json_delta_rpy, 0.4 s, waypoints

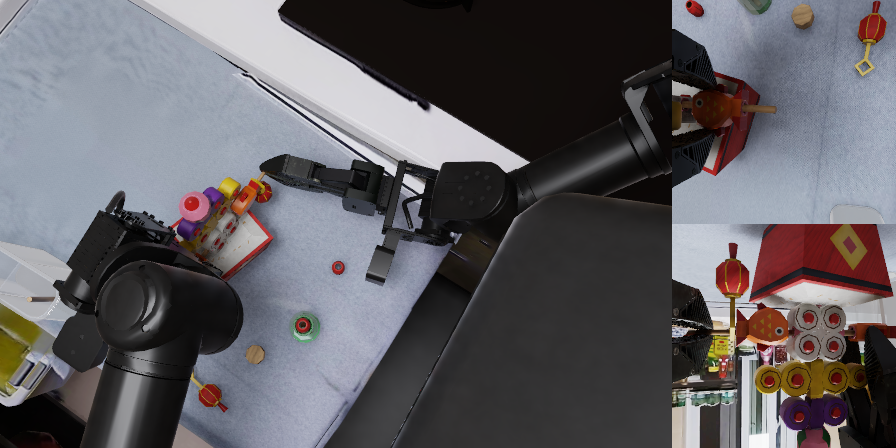R 406 -145 123, 95 33 -3, 3 1 100, 3. L 411 23 122, -1 -19 -98, 100 1 -1, 35. Camera 176 27 926, 12 -19 -97, -84 -55 0

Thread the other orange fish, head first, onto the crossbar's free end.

{"right": {"position": {"x": -0.1, "y": -0.5, "z": 0.0}, "rotation": {"roll": 0.2, "pitch": -0.4, "yaw": 0.0}, "grip": 0.00}, "left": {"position": {"x": 0.4, "y": -1.1, "z": -0.3}, "rotation": {"roll": 0.2, "pitch": -0.1, "yaw": -0.1}, "grip": 0.66}}
